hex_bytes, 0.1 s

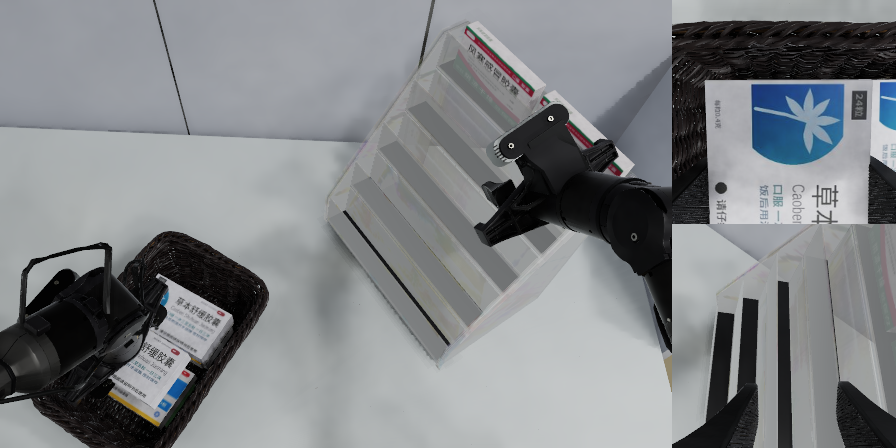R 215 558 385, -24 71 66, 81 -22 54, 43. L -241 755 251, -21 97 16, 51 -3 86, 73. Camera 897, 3 86 50, 100 -4 0

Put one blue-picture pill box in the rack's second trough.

7EF7BF7F684381B84F9117C58637B578B7E88504EF
